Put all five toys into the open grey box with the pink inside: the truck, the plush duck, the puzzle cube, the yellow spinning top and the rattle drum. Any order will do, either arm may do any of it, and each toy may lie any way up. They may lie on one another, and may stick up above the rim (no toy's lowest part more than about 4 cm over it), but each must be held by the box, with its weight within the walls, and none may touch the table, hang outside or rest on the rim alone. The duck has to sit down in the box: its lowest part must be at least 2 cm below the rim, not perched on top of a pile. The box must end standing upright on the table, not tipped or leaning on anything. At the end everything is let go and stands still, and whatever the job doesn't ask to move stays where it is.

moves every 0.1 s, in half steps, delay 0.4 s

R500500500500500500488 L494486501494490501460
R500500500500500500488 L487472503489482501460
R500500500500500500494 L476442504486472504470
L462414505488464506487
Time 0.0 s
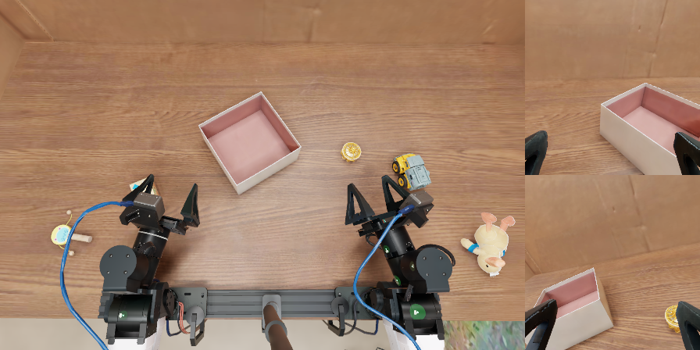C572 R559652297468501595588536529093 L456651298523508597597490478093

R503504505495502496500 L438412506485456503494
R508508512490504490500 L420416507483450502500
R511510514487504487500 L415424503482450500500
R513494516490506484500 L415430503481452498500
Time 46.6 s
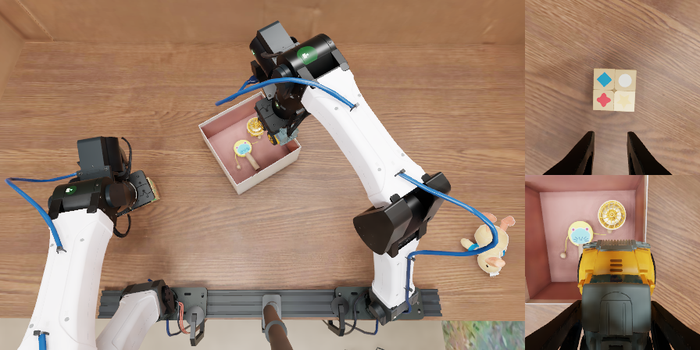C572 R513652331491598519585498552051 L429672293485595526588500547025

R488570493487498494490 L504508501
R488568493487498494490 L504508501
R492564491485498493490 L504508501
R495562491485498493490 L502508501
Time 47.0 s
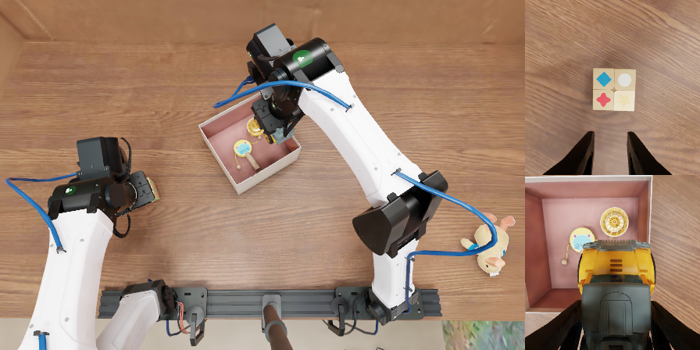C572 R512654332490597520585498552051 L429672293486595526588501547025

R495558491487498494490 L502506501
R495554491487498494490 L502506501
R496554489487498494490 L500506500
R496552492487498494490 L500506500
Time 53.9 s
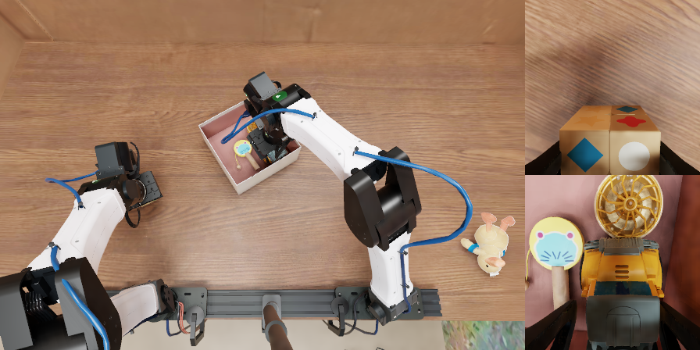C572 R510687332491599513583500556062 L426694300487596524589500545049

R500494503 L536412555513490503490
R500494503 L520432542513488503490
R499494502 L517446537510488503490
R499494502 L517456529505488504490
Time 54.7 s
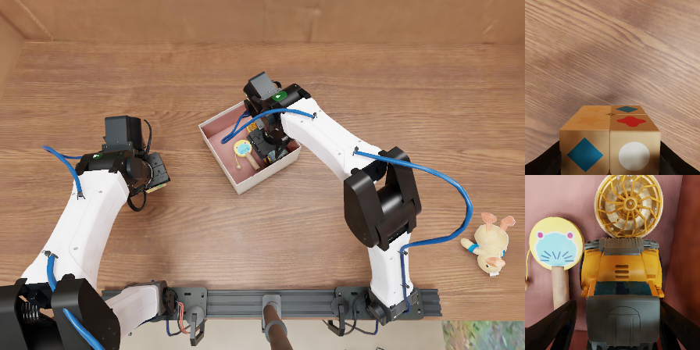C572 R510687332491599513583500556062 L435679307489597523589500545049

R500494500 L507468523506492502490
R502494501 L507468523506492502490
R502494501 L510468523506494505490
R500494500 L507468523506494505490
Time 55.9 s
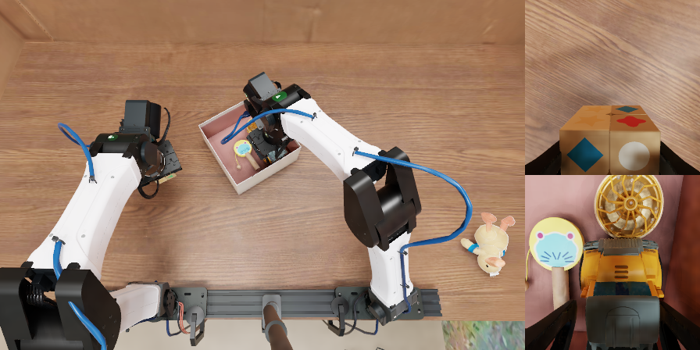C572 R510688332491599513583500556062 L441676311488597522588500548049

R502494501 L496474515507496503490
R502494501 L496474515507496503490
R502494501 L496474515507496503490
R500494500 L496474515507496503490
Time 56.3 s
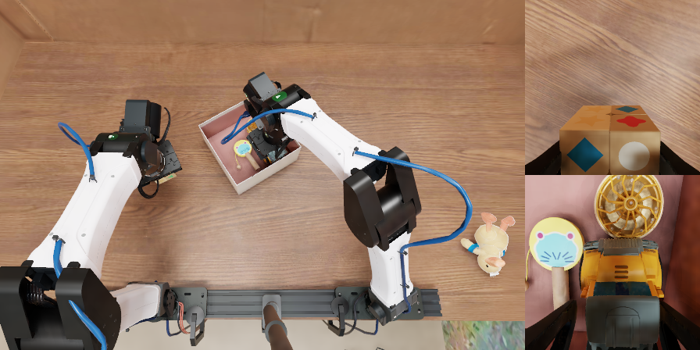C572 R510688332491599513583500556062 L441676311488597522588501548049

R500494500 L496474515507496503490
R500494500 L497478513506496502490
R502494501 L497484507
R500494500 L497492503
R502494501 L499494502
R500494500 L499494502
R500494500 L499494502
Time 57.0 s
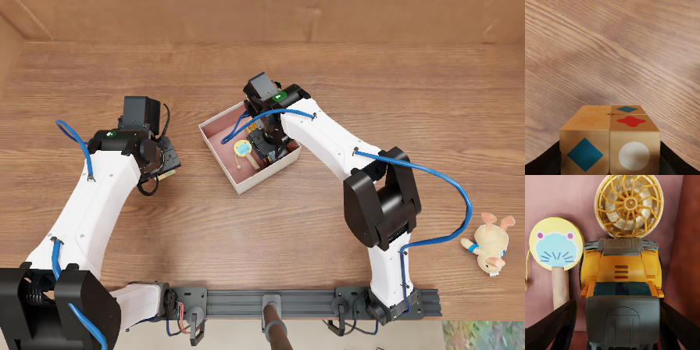C572 R510688332491599513583500556062 L440673312486596524587500549049

R502494501 L499494502
R500494500 L499494502
R500494500 L499494502
R502494501 L499496502
R502494501
R500494500
R498474506
R494452511505500504500
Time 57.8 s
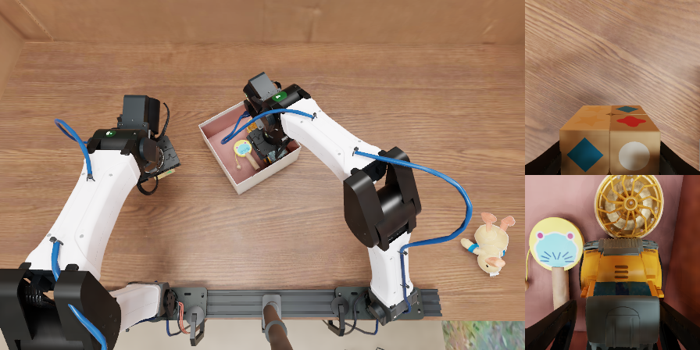C572 R510688332491599513583500556062 L440673312486596524587501549049

R491422514506500505500
R488396518508502506500
R488400521509502508500
R510410510511504509500
R538422495508506506500
R553424486505508504500
R567438477503510503500
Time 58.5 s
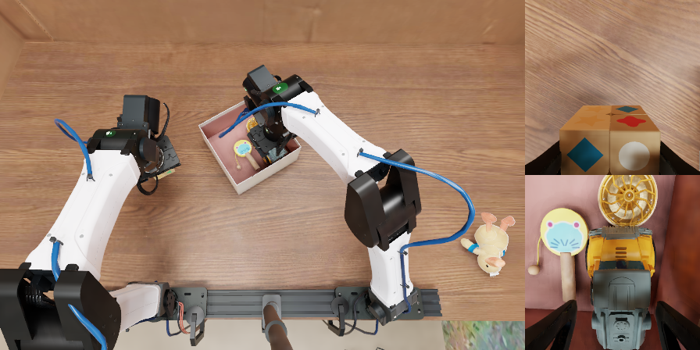C572 R510680331493599510583500556062 L440673312486596524587501549049

R577456472502512501500
R582466466500512500500
R558472480503510503500
R558470483503510503500
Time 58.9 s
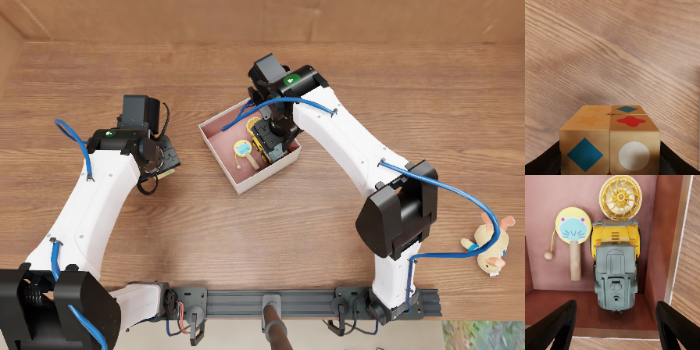C572 R515669328492599513584500555062 L440673312486596524587500549049

R566472476503510503500
R579470469502514504500
R558470480505510504500
R553470479503510505500
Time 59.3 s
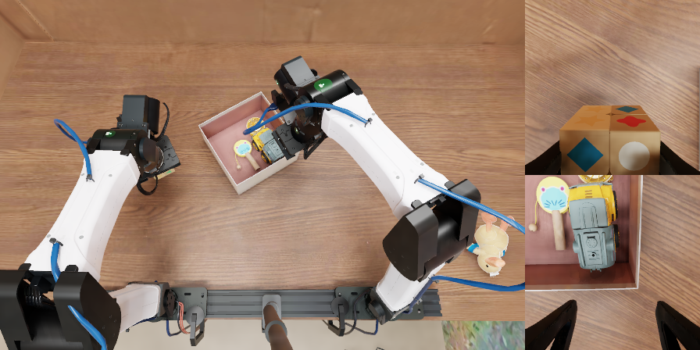C572 R525666323493599512586500551062 L440673312486596524587500549049

R561476472500510503500
R576476467500512503500
R556476476502510504500
R554476472501508506500 L509494508
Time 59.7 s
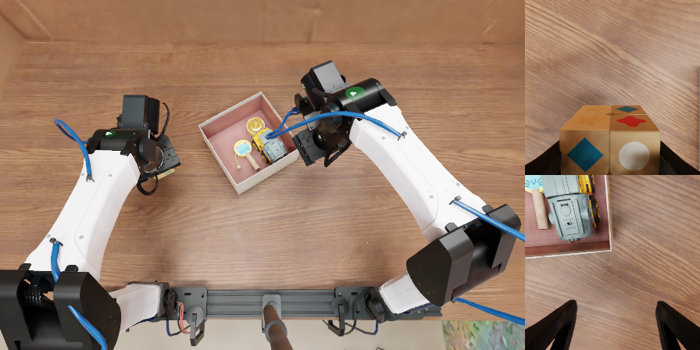C572 R536662318494599514589499546062 L440673312486596524587500549049

R559480465499510504500 L519488515500500503490
R572480458498512506500 L525486520500498503490
R551480472501508506500 L520498514
R551480472501508506500 L520506514495496503490
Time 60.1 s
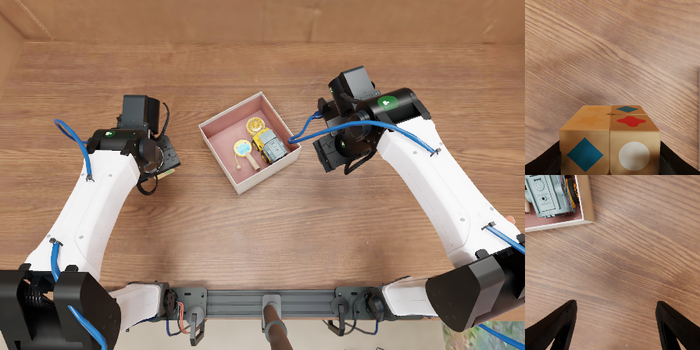C572 R546659313494599515591499541062 L440672313486596524587500549049

R558484467498508506500 L525504517493496505490
R571482460498512506500 L531498525495496503490
R547482474501506506500 L520502519495496503490
R545484473502504504500 L522504518496494502490
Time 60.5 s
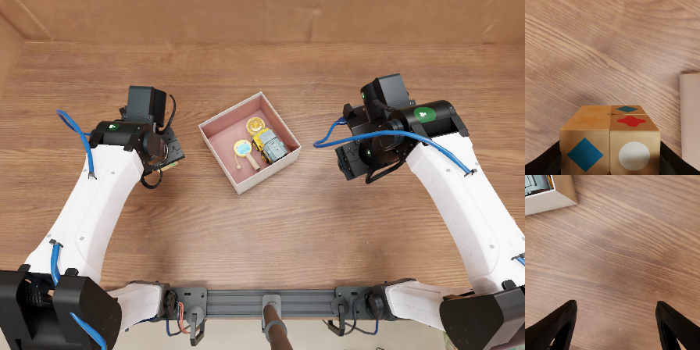C572 R556657308494599516593500536062 L443668316485595527587500549049

R555488467499506504500 L526504519495494503490
R573484461499510504500 L534500525496496502490
R550486473502506504500 L525506517496496502490
R547486474502504504500 L523506519494496501490
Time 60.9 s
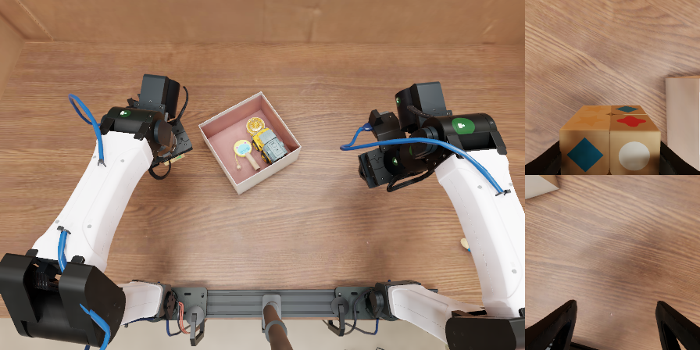C572 R566654303494599516595501531062 L447665320483595527586501551049

R555488467499506504500 L529506521493496502490
R562488465500508503500 L534506525494498501490
R563486466502506504500 L537506525496496502490
R566488463502506504500 L535504526495496503490
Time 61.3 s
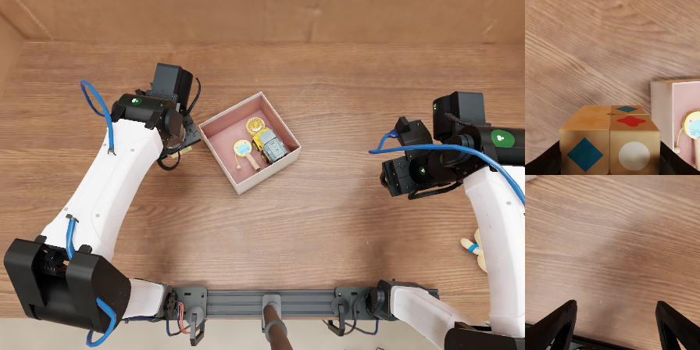C572 R577652298495599516597501525062 L452662323483595527586501552049

R556488469 L532506524495496503490
R555488470503502503500 L532510524495496503490
R561486470503504503500 L534510525493496502490
R554486474505504504500 L530512524496496502490
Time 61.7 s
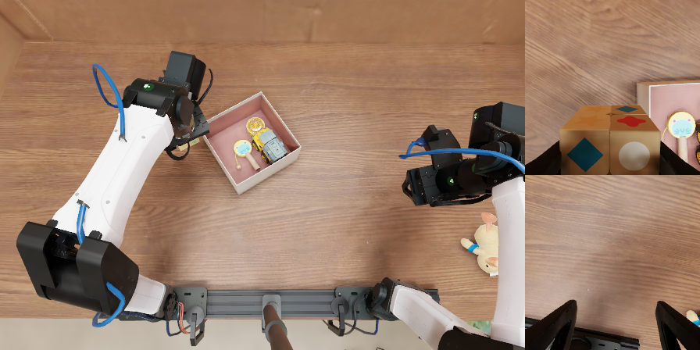C572 R587651293496599516598501519062 L457660327483595527585501552049

R559482475506504502500 L531514522496496502490
R566480476506504502500 L531514522493496502490
R562480481507504501500 L529514521495498503490
R565484483507502501500 L529518521495498503490
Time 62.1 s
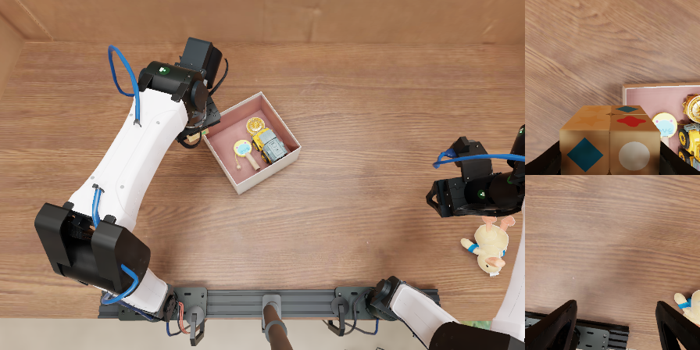C572 R598651286496599515599502513062 L462657331482595527585501553049

R570486480506504502500 L529520518495496503490
R573486480506506502500 L529520521495496503490
R576490479504506501500 L529524521493498502490
R579492479506506499500 L529528521493498502490
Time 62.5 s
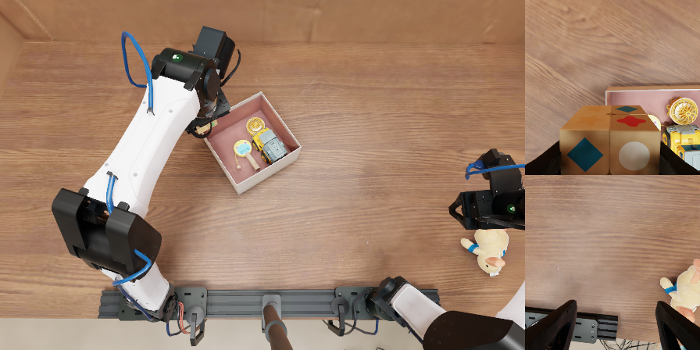C572 R608650281497599516600502508062 L467655335482595527584500554049

R581494476506506499500 L529530521495498503490
R561492485507504501500 L523530513493498505490
R564500488508504499500 L523536513493498505490
R574508488507506498500 L526542519493498505490
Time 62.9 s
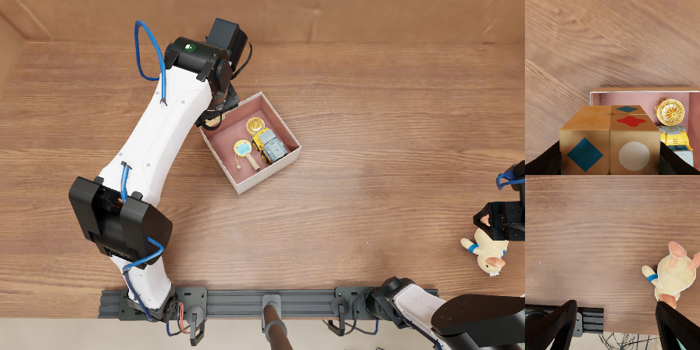C572 R621650275497599516600502501062 L472654339482595527583500555049

R581514483507508498500 L529550521492498504490
R563510489506506499500 L524548515492498504490
R548516495504506498500 L516550505492498504490
R540520502505504497500 L512550502493498502490
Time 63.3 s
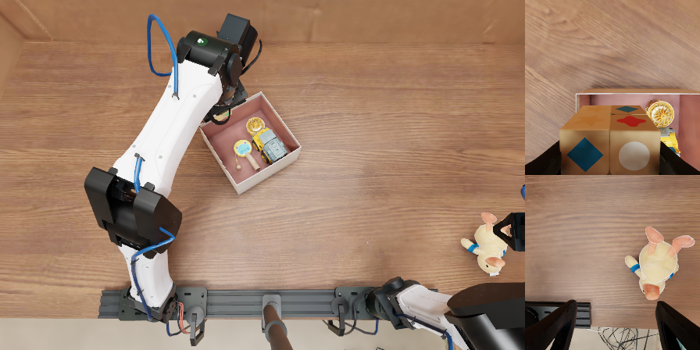C572 R630652271498599517600503498062 L475655342482594527583499556049

R533526501503506500500 L510552503493500502490
R521532496500506503500 L508558499490500502490
R513534493499506507500 L508564493487500503490
R512528492498508506500 L506566492485502503490
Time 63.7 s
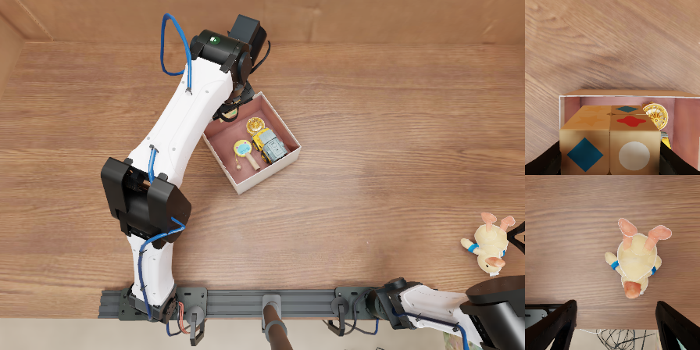C572 R640656269501598518600500495062 L478658344482595527582499557049

R512526492498508506500 L508564491485502503490
R512526492498508506500 L508564491486502501490
R512526492498508506500 L508564491486502501490
R513528490498508506500 L507564488486502501490
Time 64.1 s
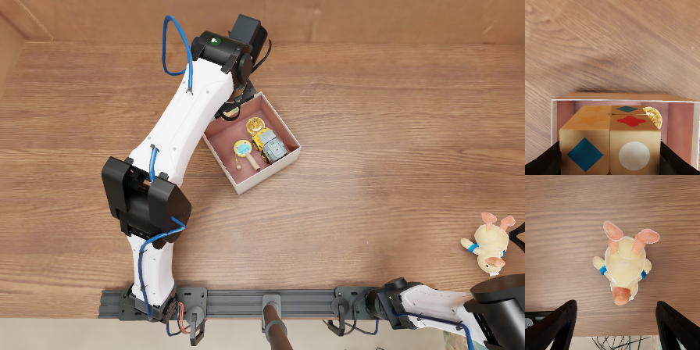C572 R642659269502598518600499494062 L479659346483594529582497557049

R510522490499508504500 L506558489486502501490
R508516491499508504500 L507554488486502501490
R505512491499508504500 L506550489487502503490
R505510494499506504500 L504550488487502503490
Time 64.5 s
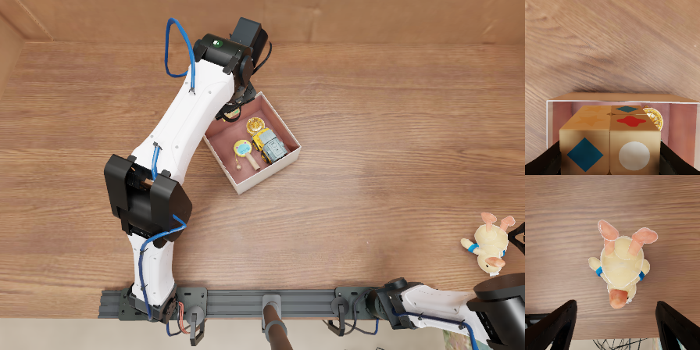C572 R643662269502598518600499494062 L479661346483594528582498557049

R505508494499506504500 L504550488487502503490
R505508494499506504500 L504550488487502503490
R505508494499506504500 L506550489487502503490
R505508494499506504500 L506550489487502503490
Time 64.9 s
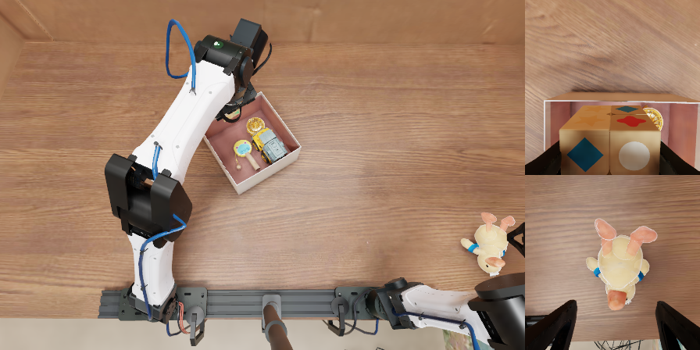C572 R644663268502598517600499493062 L480662346483595528582498557049

R505508494501506506500 L505542491487502503490
R505508494501506506500 L505534491490502502490
R504506495499506504500 L505532491492502501490
R504504498500506503500 L505530491492502501490
R504504498500506503500 L505530491492502501490
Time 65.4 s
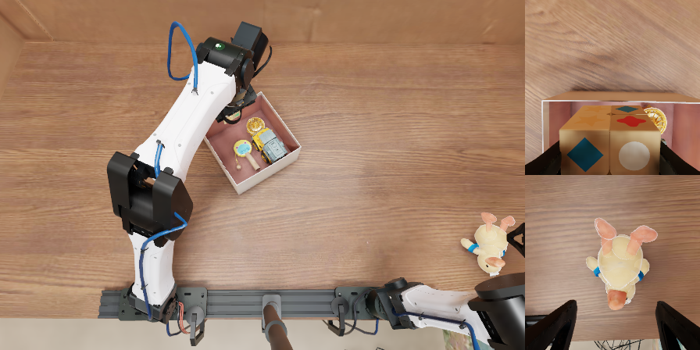C572 R644663268502599517600499493062 L480664346483595526582499557049

R504504498 L503528493493502502490
R504504498 L503528493493502502490
R504504498 L503528493493502502490
R504502498 L503528493493502502490
R503500500 L503528493493502502490
L505522494493500502490
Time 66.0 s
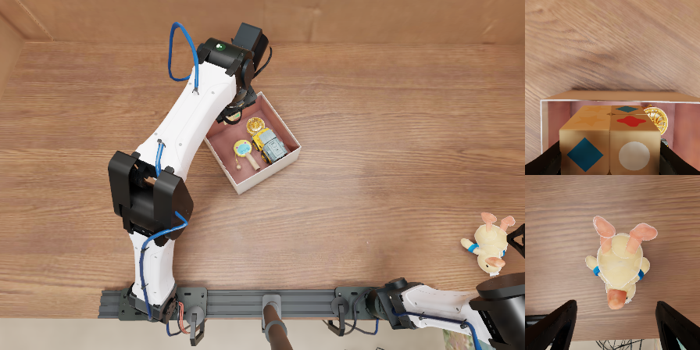C572 R644664268501599517600500492062 L480665345483595526582499557049

L503516497
L501510498
hold
hold
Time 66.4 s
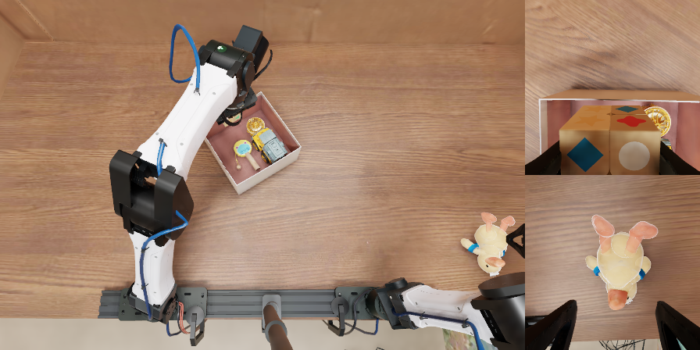C572 R644664267501599516600501491062 L480666345483595525582500557049

hold
R504516511502498501530 L502512491
R508534522502496501530 L504522483
R506562528502494501515 L503544484
R496582527499492504500 L503548493501502498490
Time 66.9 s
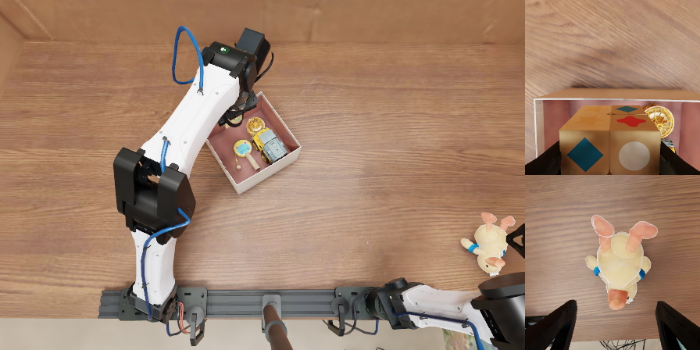C572 R644664267501599516600501490062 L480668345482596523582502557050

R484568523499492507500 L500526500
R481558520498494506500 L500528503
R485550516 L499534507
R483550515499496504500 L498540506
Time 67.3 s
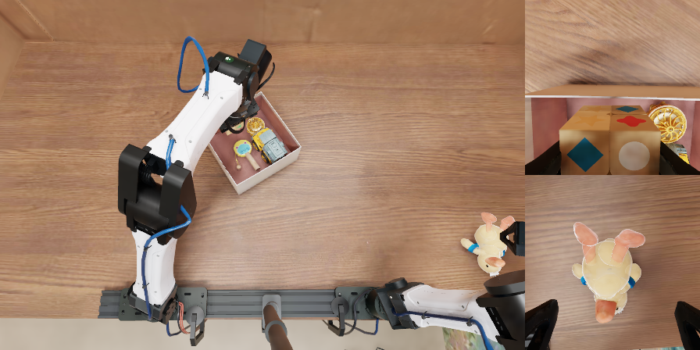C572 R648672270503598517600498491092 L481677343481596521582503557050

R481540510498496506500 L497534500
R481534510499496504500 L496534499
R484530510 L496534499
R482530509499496504500 L496532499
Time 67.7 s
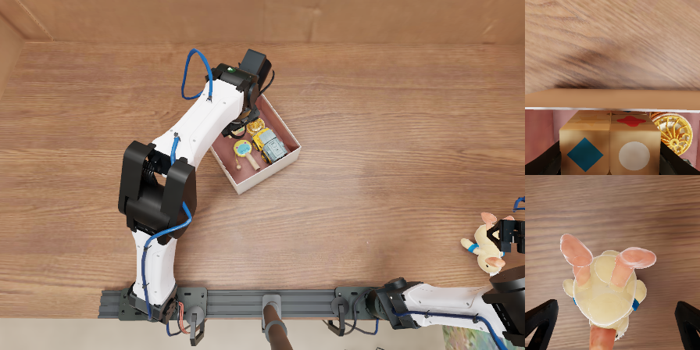C572 R648679272503598517600499492092 L481681344483596523582501557050

R482528509498496506500 L494530498
R482524509499496504500 L494524498
R484524510 L494522498
R482524509 L494524498
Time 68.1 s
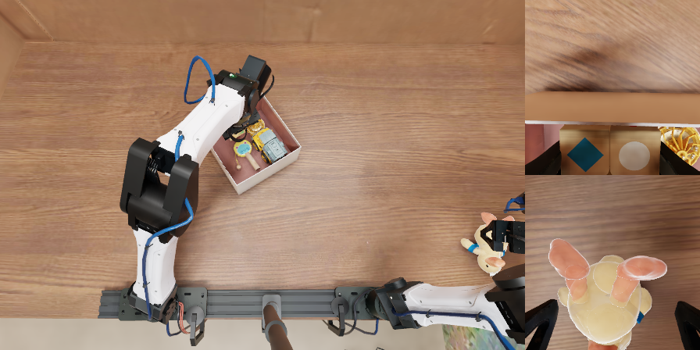C572 R648683272502598517600499492092 L482686344483596523582501557050

R482526509499496504500 L494526498
R482522509499496504500 L494522498
R482518509499496504500 L494516498
R482514509 L496510499
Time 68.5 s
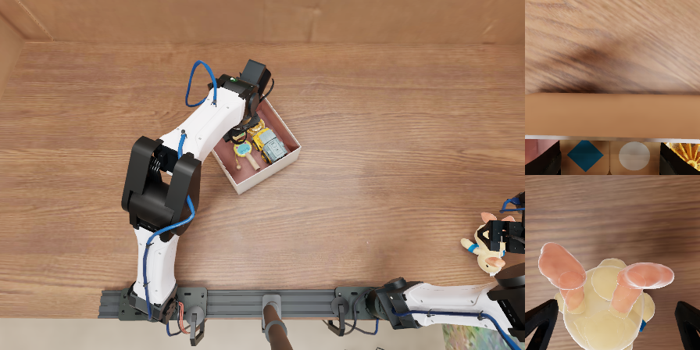C572 R648686273502598517600499492092 L482689344483596524582501557050

R484512507 L496508499
R484512507 L496508499
R484512507 L496508499
R484512507 L496506499
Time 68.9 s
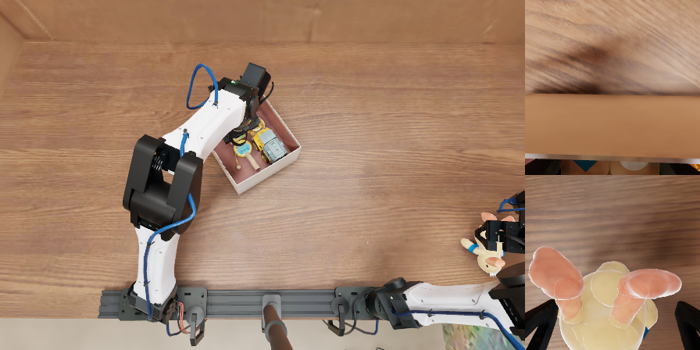C572 R648687273502598517600500492092 L482691344483596523582501557050

R484510507 L496506499
R484510507 L496506499
R488508506 L496504499
R489508504 L497504500
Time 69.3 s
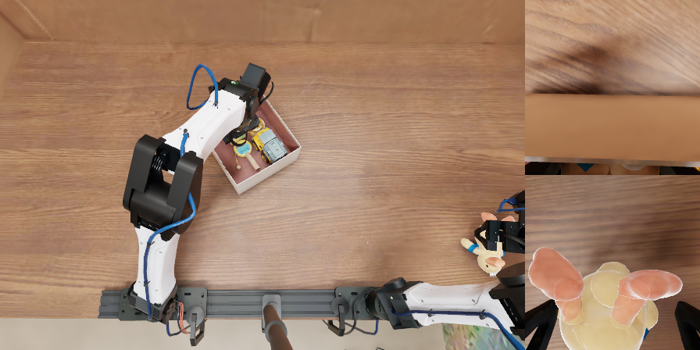C572 R648687273502599517600500492092 L481691344483596523582501557050

R489508504
R489508504
R489506504
R489506504
R492504504
R492504504
R492504504
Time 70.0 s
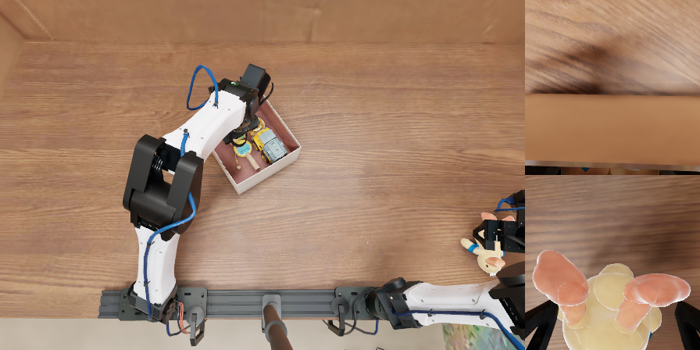C572 R647688273501599517600500493092 L481692344483596523582501557050

R492504504
R495504503
R495502503
R495502503
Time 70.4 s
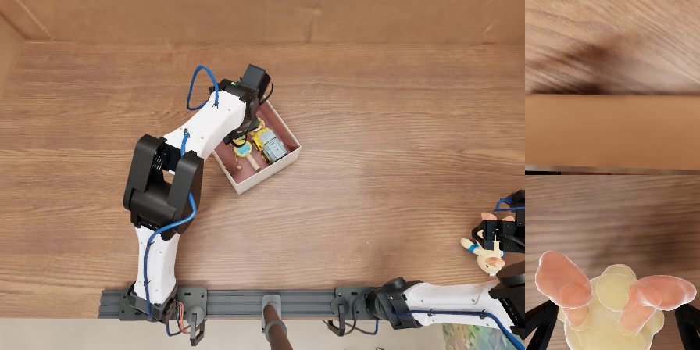C572 R647688274501599517600501493092 L481692344483596523583502556050

R495502503
R496502502
R497500503
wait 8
R500500500500500500460 L500500500500500500514
R498500499500500500460 L500500500500500500512
R498500499500500500477 L500500500500500500509
R498500499500500500487
R498500499500500500488
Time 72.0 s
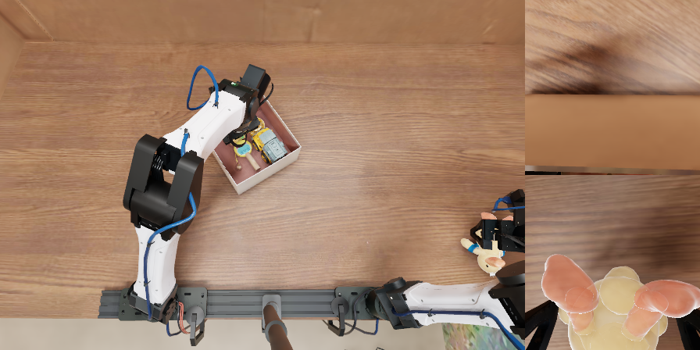C572 R646689274500599517600501493082 L481692344483596523583502556051

R498500499500500500488
R506484502501500498490
R513466506502500494490
R516436508502500494490
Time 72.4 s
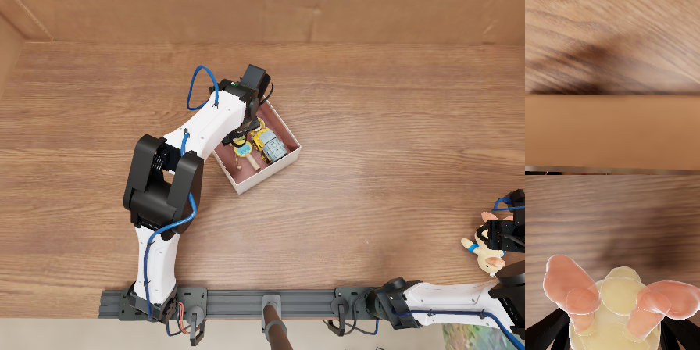C572 R646689274500599517600501493062 L481692344483596523583502556061

R522406510505500491490
R530414514507500485490
R507414516506500487490
R477418515503500493490
R473418517503500493490
R479428519507500488490
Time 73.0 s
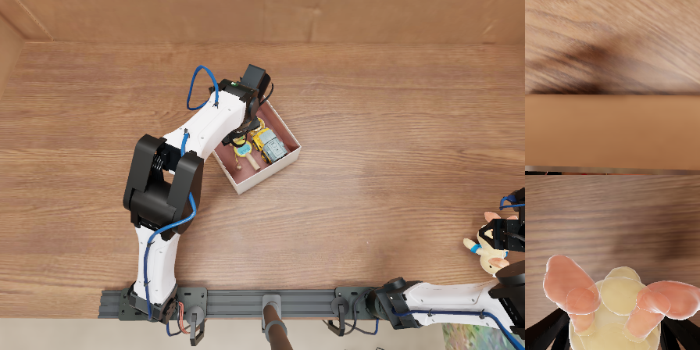C572 R646682274498599516600504493061 L481692344483596523583502556061

R482440522507502488490
R479452519506502489490
R480460515505502491490
R481468510505502494490
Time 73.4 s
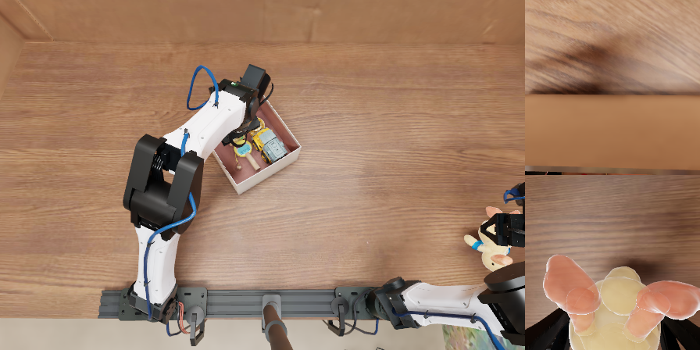C572 R639676275495599515600506495061 L481692344483596523583502556061

R481474505
R480478502
R482478503
R482478503
